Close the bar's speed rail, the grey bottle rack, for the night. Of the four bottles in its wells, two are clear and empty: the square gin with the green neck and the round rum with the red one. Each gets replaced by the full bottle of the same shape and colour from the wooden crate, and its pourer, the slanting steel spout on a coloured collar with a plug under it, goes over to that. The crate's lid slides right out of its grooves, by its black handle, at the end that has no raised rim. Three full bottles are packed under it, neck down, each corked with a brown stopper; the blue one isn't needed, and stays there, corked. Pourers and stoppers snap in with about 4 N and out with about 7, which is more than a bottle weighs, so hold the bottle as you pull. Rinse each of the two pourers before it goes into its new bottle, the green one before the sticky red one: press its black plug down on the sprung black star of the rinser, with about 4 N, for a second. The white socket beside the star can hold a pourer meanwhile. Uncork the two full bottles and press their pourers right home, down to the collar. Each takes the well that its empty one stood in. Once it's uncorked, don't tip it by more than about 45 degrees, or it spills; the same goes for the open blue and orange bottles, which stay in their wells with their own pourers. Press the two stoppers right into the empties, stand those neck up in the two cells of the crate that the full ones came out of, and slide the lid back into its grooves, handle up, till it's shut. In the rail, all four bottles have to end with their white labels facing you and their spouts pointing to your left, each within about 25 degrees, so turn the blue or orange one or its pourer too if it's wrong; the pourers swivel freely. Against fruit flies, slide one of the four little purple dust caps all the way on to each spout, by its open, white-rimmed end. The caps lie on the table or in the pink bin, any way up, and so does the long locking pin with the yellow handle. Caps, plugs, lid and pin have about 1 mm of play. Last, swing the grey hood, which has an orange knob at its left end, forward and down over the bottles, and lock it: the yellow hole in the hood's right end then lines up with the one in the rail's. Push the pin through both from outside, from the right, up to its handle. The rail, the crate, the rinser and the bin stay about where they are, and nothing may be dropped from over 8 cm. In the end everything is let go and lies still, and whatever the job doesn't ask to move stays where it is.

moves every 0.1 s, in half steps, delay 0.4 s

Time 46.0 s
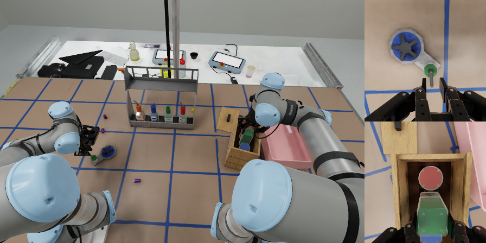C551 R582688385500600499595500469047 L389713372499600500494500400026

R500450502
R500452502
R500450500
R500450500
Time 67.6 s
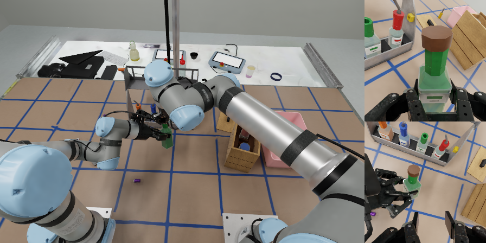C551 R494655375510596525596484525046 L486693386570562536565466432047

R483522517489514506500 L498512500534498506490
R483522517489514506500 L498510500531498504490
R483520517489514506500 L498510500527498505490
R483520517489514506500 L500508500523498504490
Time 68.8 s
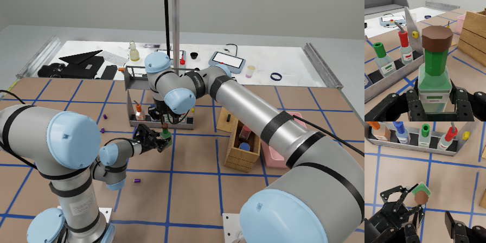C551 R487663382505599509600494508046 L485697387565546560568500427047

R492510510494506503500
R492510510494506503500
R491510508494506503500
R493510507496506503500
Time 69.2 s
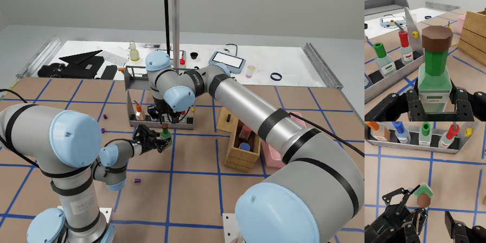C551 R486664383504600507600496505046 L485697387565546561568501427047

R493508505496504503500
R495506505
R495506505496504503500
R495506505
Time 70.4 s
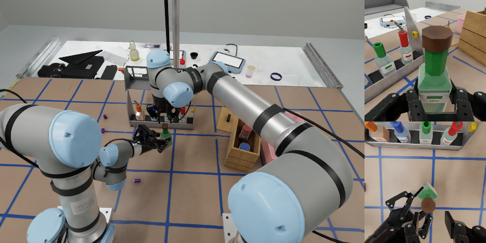C551 R484667385501600502600499500046 L485697387565546561568500427047

R497504505
R498504502
hold
hold
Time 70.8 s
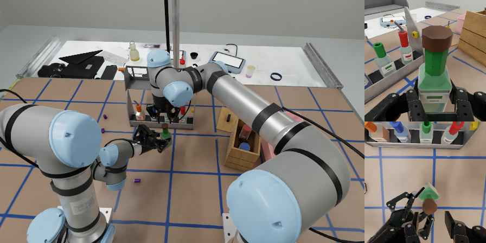C551 R483667385500600501600500498046 L485697387565546561568500427047

hold
R498514502
R498526502500498498500
R498536502
R500544500
R500536500
R500536498
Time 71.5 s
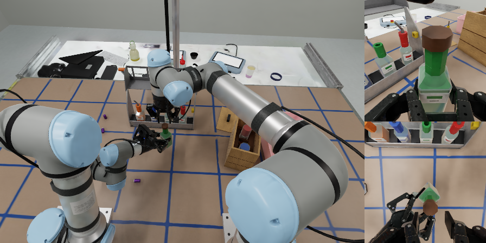C551 R483668386500600500600500498046 L485697387565546561568500427047

R500538498
R500532498
R500526498
R500520498
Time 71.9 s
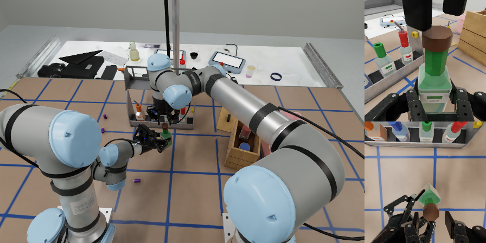C551 R483672386500600500600500498046 L485697387565546561568500427047

R500516500
R500512500
R500508500
R500506500
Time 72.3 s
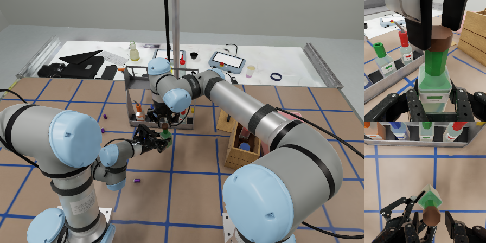C551 R483676386501600500600499498046 L485697387565546561568500427047

R500504498502500500460
R500504498502500500460
R500502498500500500460
hold
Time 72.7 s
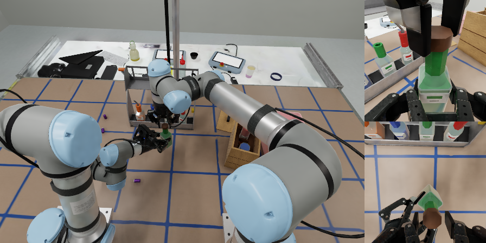C551 R483677386501600500600499498046 L485697387565546561568500427047

R500492500500500500465
R500484500500500500471
R500478500500500500471
R498472500500500500471
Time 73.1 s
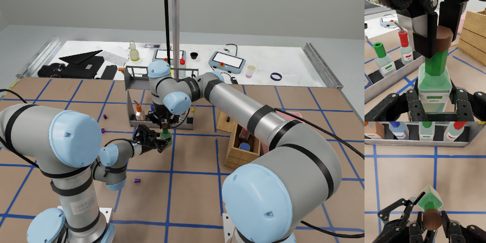C551 R483678386501600500600499498032 L485697387565546561568500427047

R498468500
R498466500
R500464500
R500460500
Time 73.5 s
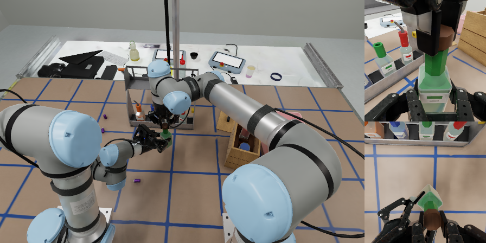C551 R483678386501600500600499498029 L485697387565546561568500427047

R500458500
R500456502
R500464502
R500474502
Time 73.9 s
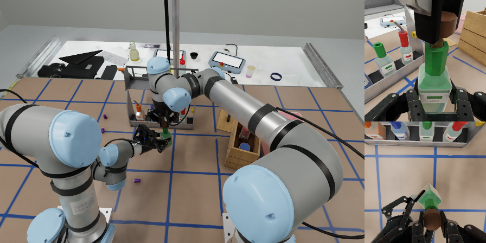C551 R483675386501600500600499498029 L485697387565546561568500427047

R500482502
R500488500
R500492500
hold
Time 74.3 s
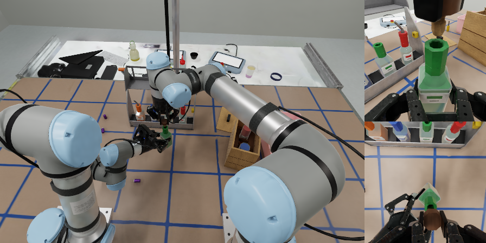C551 R483670386501600500600499498029 L485697387565546561568500427047

hold
hold
hold
hold
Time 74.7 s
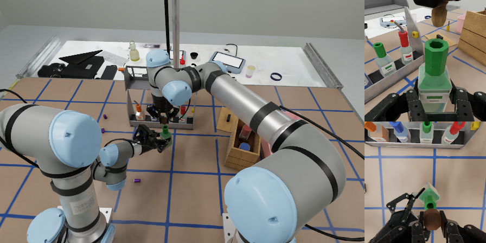C551 R483668386501600500600499498029 L485697387565546561568500427047

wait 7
R496506523
R491524583
R488552663
R489586738
R494578707
R504602731500500502490
R513612723
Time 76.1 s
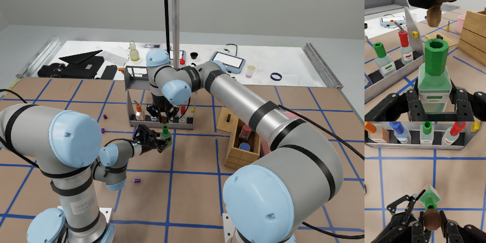C551 R483668387501600500600499498029 L485697387565546561568500427047

R518604696
R516580643
R512552589
R507530548
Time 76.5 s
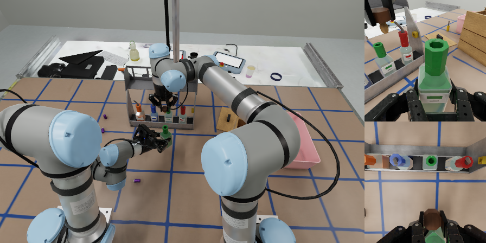C551 R481677412501600500600499498029 L485697387565546561568500427047

R502514524
R502506510
hold
R499496494
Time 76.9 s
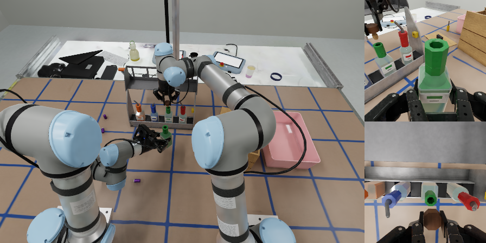C551 R483689434500600500600500498029 L485697387565546561568500427047

R499494492
R499494492
R499494492
R499494492
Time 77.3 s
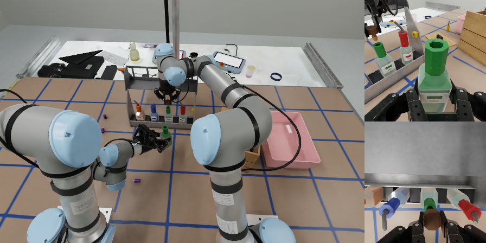C551 R484691437500600500600500498029 L485697387565546561568500427047

R499496494
hold
hold
hold
hold
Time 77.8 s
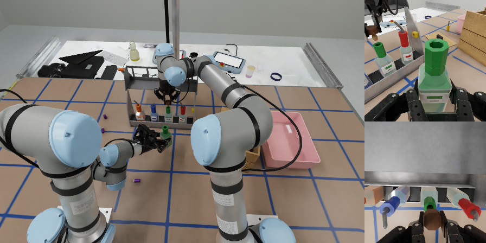C551 R484690436500600500600500498029 L485697387565546561568500427047

hold
R501512504
R499522504500498500490
R498530502
R500538502
R500540502
R500538500
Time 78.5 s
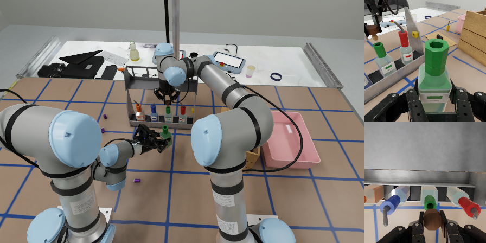C551 R483690436500600500600500498029 L485697387565546561568500427047

R500538500
R500538500
R500534500
R500530502
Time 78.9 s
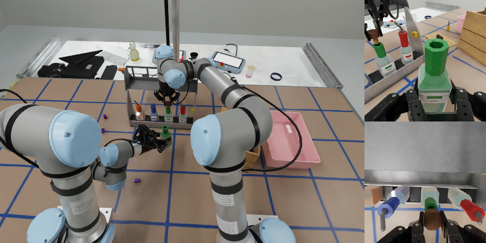C551 R483693436500600500600500499029 L485697387565546561568500427047

R502524500
R502518500
R502514500
R502512500
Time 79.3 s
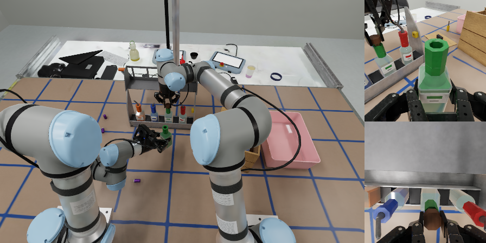C551 R483697436500600501600500499029 L485697387565546561568500427047

R502510502
R500508502
R500496500
R500484500
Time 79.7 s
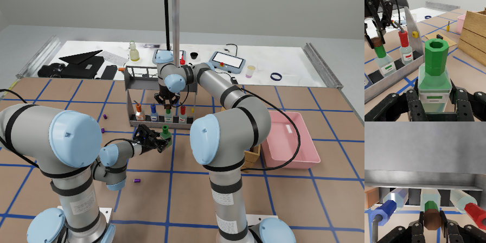C551 R483699436500600500600500499029 L485697387565546561568500427047

R502474500
R500464500
R500454502
R500448502
R500444502
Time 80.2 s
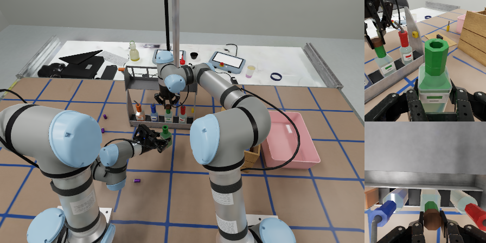C551 R483699436500600500600500499029 L485697387565546561568500427047

R500442502
R498444500
R498442500
R498444500
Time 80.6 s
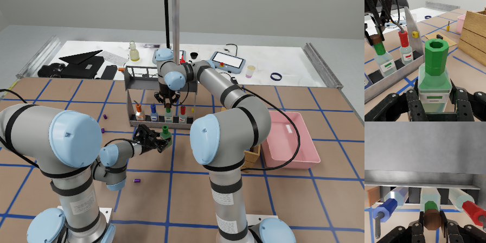C551 R483696436500600499600500499029 L485697387565546561568500427047

R498444500
R498454500
R498464500
R498474500
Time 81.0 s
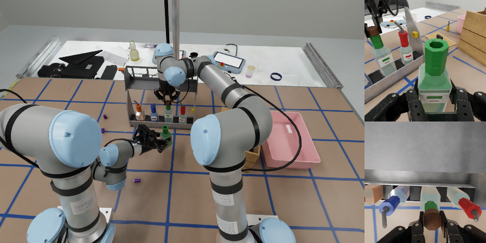C551 R484690436500600499600500499029 L485697387565546561568500427047

R498482500
R498484500
R498488500
R498492500
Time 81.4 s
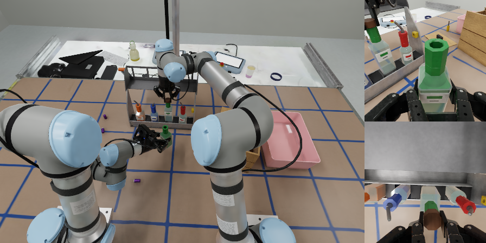C551 R484686436500600499600500499029 L485697387565546561568500427047

R500496500
hold
hold
hold
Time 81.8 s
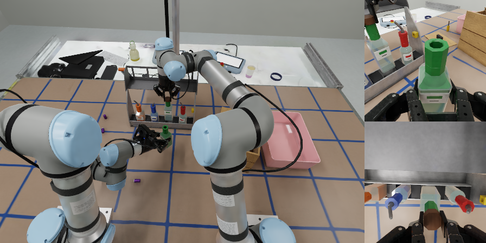C551 R483684436500600500600500499029 L485697387565546561568500427047

hold
hold
R522468478
R571396424500506500490
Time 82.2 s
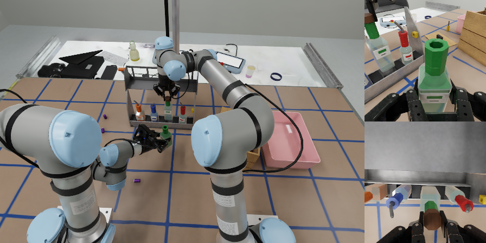C551 R483683436500600500600500499029 L485697387565546561568500427047

R620332366500512500490
R610348378500512500490
R605360375500512500490
R571408412500508500490
R546444443
R526470467
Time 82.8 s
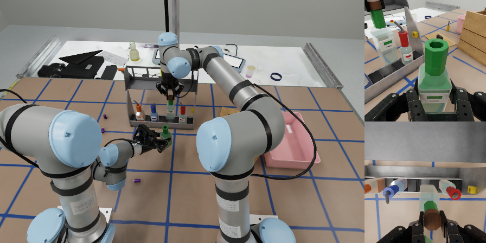C551 R490673429500600500600500497029 L485697387565546561568500427047

R513486483
R507494493
R504498497
hold
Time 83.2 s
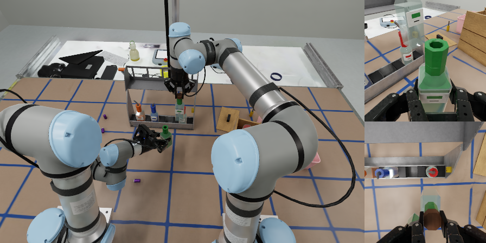C551 R500660417500600501600500494029 L485697387565546561568500427047

hold
R496502503
R496502503
R496502503
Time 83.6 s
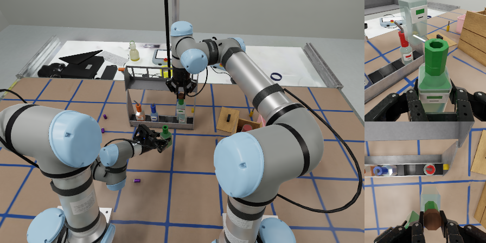C551 R501659415500600500600500493029 L485697387565546561568500427047

hold
hold
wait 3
R524494500
R587482498500504500490
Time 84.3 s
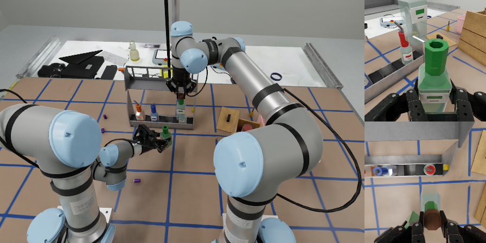C551 R501659416500600500600500493029 L485697387565546561568500427047

R675466488498510500490
R768450466498514500490
R734458465498514500490
R779456434500516500490
R705468442500512500490
R741470408500516500490
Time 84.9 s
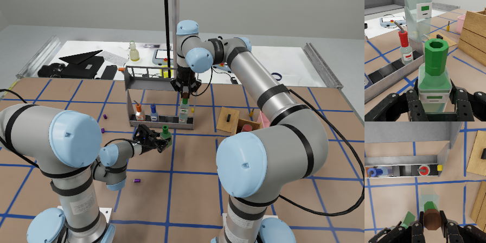C551 R506658416500600500600500492029 L485697387565546561568500427047

R756474377500518500490
R706482393500514500490
R702488373500516500490
R672496375500514500490
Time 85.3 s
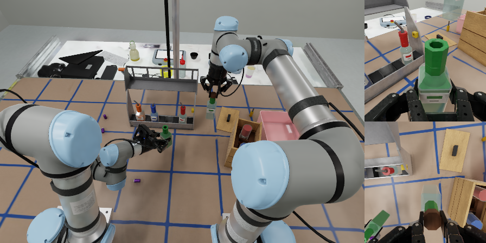C551 R538653411500600500599500486029 L485697387565546561568500427047

R638500389500512500490
R595500417500508500490
R557502447
R529500470
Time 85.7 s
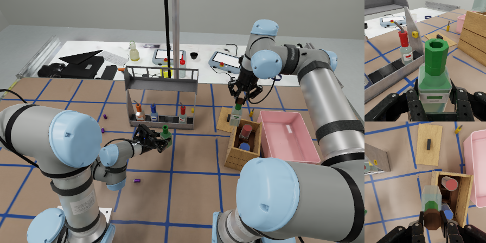C551 R568649398500600500598500479029 L485697387565546561568500427047

R513500483
R506500491
R503500493
R501500496
